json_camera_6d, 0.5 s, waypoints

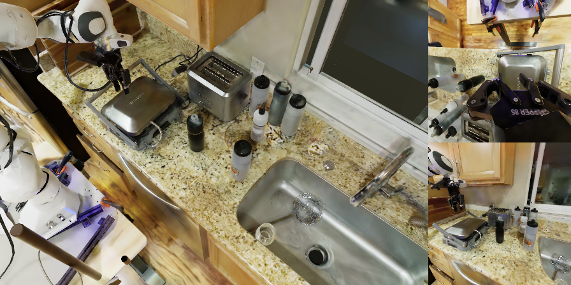R -354 -202 1214, 11 80 59, -76 -32 57, 50. Camera 1436, -1 -54 -84
{"arm": {"position": [-0.354, -0.202, 1.214], "rotation": [-0.643, 0.511, -0.571, -0.758, -0.316, 0.571], "gripper": 0.050}}

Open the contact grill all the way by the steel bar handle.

{"arm": {"position": [-0.476, -0.309, 1.308], "rotation": [-0.601, 0.661, -0.448, -0.643, -0.067, 0.763], "gripper": 0.055}}
